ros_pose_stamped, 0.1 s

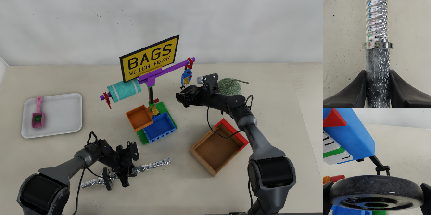R 464 -122 196, 54 62 -56, 46 -78 -42, 96. L 196 101 54, -15 -43 -89, -94 -22 26, 25. Camera -2 -7 1046, 43 -1 -90, -2 -100 0
right_pose: {position: {x: 0.4640, y: -0.1218, z: 0.1963}, orientation: {x: -0.873, y: -0.143, z: -0.360, w: 0.298}}
right_gripper: {position: 0.0957}
left_pose: {position: {x: 0.1961, y: 0.1012, z: 0.0542}, orientation: {x: 0.779, y: -0.582, z: 0.073, w: 0.222}}
left_gripper: {position: 0.0247}

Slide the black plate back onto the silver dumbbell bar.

right_pose: {position: {x: 0.4562, y: -0.1287, z: 0.1916}, orientation: {x: -0.876, y: -0.138, z: -0.356, w: 0.294}}
right_gripper: {position: 0.0550}
left_pose: {position: {x: 0.1962, y: 0.1013, z: 0.0543}, orientation: {x: 0.779, y: -0.581, z: 0.074, w: 0.222}}
left_gripper: {position: 0.0000}
